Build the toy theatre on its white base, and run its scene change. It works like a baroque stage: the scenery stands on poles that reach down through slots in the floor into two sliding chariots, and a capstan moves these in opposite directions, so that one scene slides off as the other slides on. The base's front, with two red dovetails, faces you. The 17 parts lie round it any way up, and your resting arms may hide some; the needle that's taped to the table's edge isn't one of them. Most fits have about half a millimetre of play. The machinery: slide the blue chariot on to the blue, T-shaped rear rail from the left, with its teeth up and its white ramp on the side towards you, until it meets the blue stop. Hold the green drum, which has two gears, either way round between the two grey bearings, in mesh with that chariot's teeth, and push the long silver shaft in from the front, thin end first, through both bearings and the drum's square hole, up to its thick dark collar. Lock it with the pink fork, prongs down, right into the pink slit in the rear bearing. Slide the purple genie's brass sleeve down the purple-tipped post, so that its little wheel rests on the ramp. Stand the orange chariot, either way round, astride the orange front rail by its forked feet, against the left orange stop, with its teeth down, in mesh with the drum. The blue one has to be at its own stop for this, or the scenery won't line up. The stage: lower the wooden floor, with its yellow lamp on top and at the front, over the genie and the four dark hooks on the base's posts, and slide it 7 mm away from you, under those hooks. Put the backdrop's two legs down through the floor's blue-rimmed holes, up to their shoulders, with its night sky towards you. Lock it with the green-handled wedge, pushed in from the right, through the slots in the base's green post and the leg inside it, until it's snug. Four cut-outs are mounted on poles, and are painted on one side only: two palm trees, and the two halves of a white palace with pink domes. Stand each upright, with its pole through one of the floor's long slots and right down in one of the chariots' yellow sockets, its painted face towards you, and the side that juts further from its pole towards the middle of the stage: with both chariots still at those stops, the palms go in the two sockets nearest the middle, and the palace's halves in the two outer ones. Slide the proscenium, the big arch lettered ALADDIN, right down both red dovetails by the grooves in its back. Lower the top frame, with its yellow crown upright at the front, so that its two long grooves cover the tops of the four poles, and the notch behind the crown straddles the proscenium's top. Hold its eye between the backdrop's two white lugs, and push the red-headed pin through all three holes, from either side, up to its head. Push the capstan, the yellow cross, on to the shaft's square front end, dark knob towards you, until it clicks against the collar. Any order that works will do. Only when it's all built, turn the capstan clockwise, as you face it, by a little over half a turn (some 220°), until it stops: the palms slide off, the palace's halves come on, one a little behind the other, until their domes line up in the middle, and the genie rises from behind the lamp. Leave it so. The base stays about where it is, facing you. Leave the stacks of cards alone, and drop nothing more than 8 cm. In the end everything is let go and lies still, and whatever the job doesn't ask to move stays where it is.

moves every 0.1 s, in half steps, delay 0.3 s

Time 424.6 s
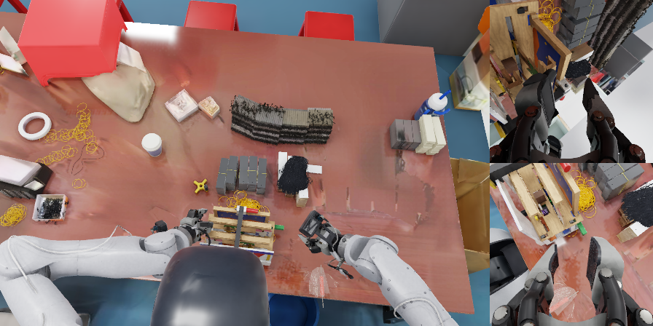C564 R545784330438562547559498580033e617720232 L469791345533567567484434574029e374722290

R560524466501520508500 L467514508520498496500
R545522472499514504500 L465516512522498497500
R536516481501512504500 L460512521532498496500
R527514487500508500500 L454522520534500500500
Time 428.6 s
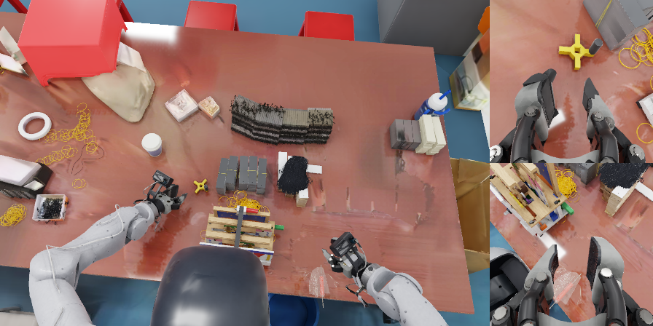C564 R562789321444554563575503566033e615712216 L444835382553556564582484445029e383744290

L519508508498502514500
L513506506499502510500
L513506504499502508500
L505504505499500506500
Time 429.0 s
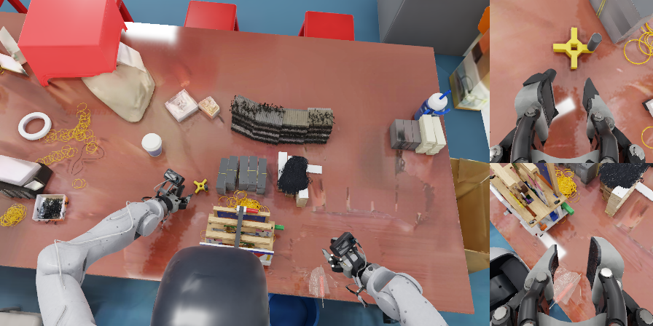C564 R562789321443554563575503566033e615712216 L447837382548563561583491444029e387744293

L509502505499500506500
L507504505499500508500
L513504504499502508500
L507502505
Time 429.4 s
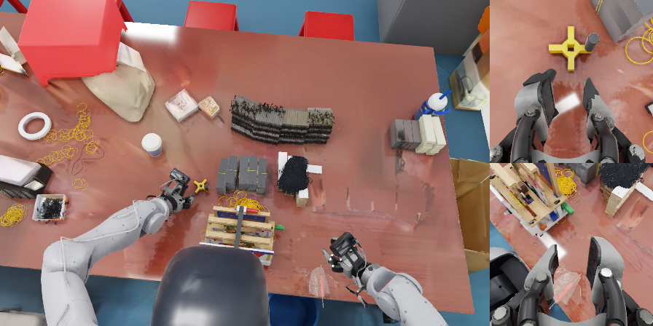C564 R562789321443554563575503566033e615712216 L450839383544567560583496444029e390744295

L502498504
L498496502
L498496502
L500496502
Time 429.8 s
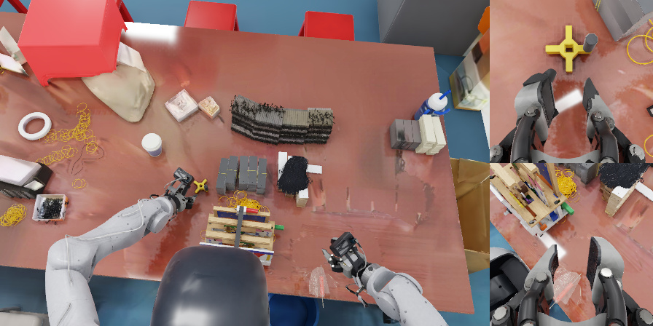C564 R562789321443554563575503566033e615712216 L451840383541570559582499443029e392744296

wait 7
L503506506
L507514511
L515526520502498500500
L519534524
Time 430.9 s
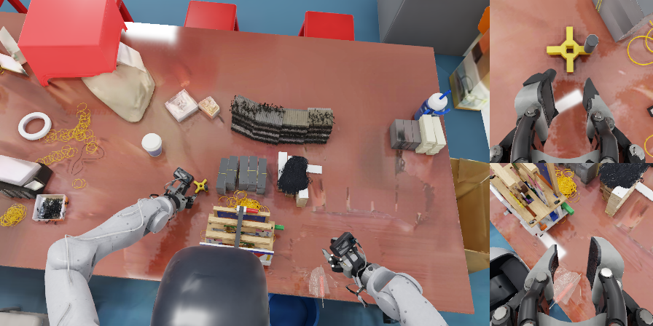C564 R562789321443554563575503566033e615712216 L451840384541569559582499443029e393744296

L517532522
L513526521502500498500
L508518513
L505512505
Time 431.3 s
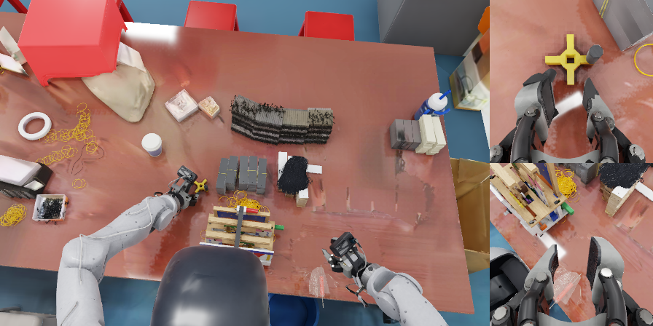C564 R562789321443554563575503566033e615712216 L453844387541569560582500443029e399747297

L502506502
hold
L500504498500500500472
L502502498500500500472
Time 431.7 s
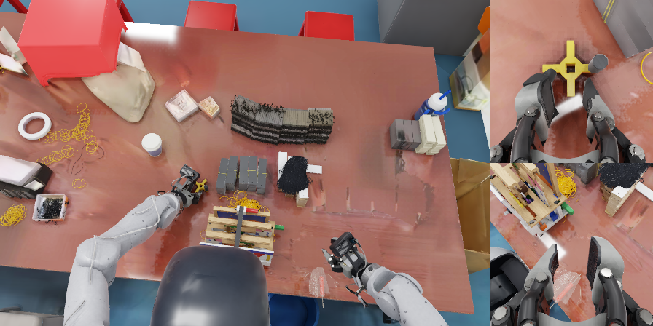C564 R562789321443554563575503566033e615712216 L455847390541568560582500443029e405750298

L502502498498500500484
L502502498498500500493
L502502498500500500493
L502504498500500498493
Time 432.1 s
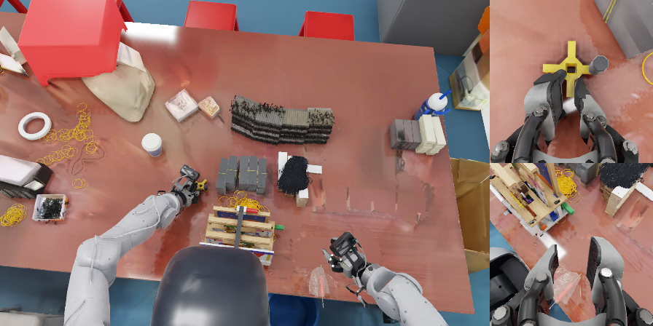C564 R562789321443554563575503566033e615712216 L455847391541568561582501443008e406750298

L502492498
L500478498
L502458502
L502444504
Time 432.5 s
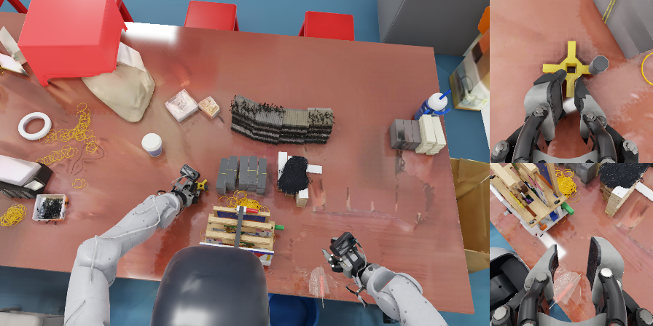C564 R562789321443554563575503566033e615712216 L455847391541568560582500443008e406750298

L504462501
L502484502
hold
hold
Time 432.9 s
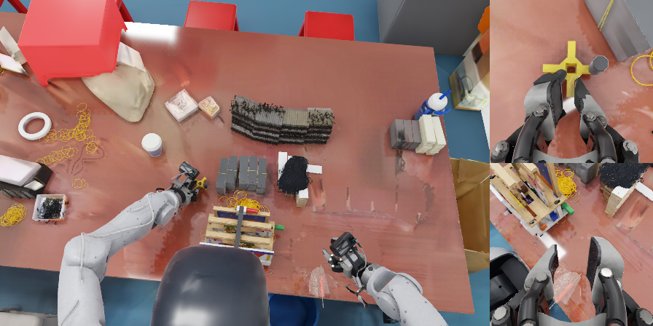C564 R562789321443554563575503566033e615712216 L455840390541568560582500443008e400746299

hold
L487494494500502502493
L472488489499504506493
L449480482500510512493
L441472477502514514493
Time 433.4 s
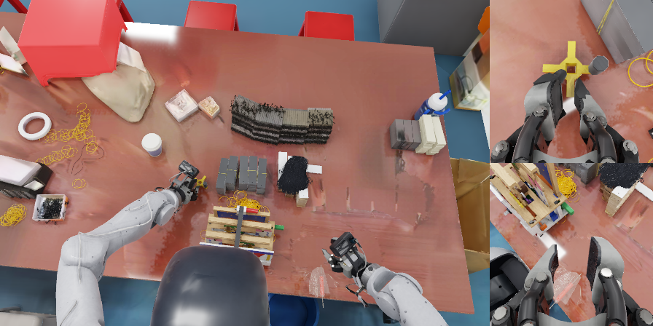C564 R562789321443554563575503566033e615712216 L455839390542568560582500443008e399745299

L445474479502514514493
L450474474500516516493
L449472466500520518493
L450474472502518516493
